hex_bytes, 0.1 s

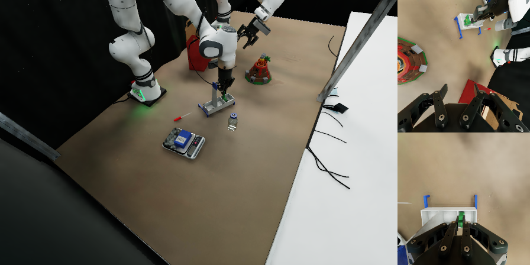R 112 676 811, 0 100 -1, 87 0 49, 13. L 235 546 1116, -61 79 -9, -78 -61 -15, 75. Camera 771, -5 80 60, 100 6 0

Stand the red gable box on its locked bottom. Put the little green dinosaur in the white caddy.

800800800800800800FFF84277F7BE89E86776E2A8
